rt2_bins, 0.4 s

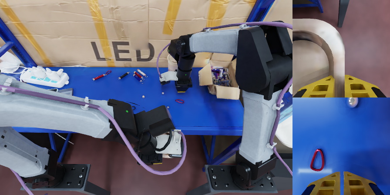R 359 -153 42, -2 -1 -100, 100 0 -2, 0. L 56 -40 49, -8 -40 -91, -100 6 6, 5. Camera -89 -7 542, 63 2 -78, 1 -100 -2

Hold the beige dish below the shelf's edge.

0 127 128 121 128 128 128 255 126 105 101 128 128 128 255
